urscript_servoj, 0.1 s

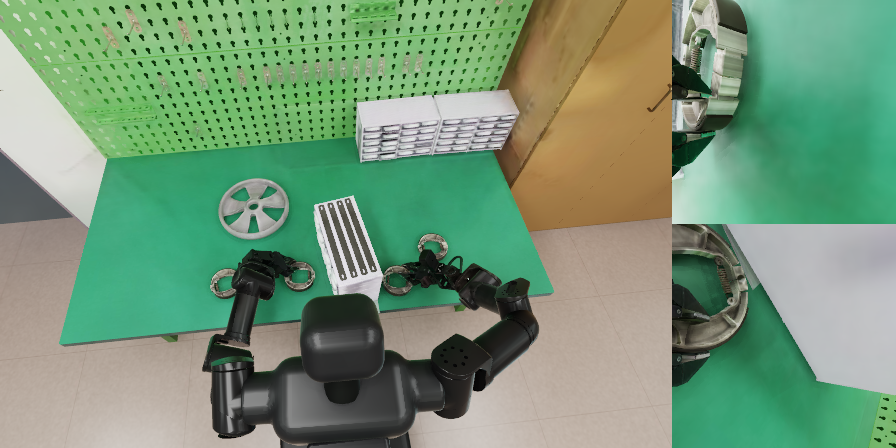R joints -58 -57 115 -71 -66 -25 23, 473 -264 26, 44 69 -58, 84 -54 0, 26. L joints -20 18 -17 -76 158 -24 68, 523 151 25, 25 -62 -74, 93 38 0, 24. Camera -119 5 1371, 52 -2 -85, -6 -100 -2
servoj([-1.0203, -0.9874, 2.0150, -1.2324, -1.1436, -0.4292, 0.4002]) # right
rq_move(194) # right
servoj([-0.3448, 0.3112, -0.2910, -1.3265, 2.7568, -0.4260, 1.1836]) # left
rq_move(197) # left

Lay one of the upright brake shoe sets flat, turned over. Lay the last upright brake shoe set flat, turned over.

servoj([-1.0147, -0.9813, 2.0144, -1.2221, -1.1454, -0.4369, 0.4006]) # right
rq_move(255) # right
servoj([-0.3454, 0.3101, -0.2915, -1.3195, 2.7577, -0.4194, 1.1798]) # left
rq_move(255) # left
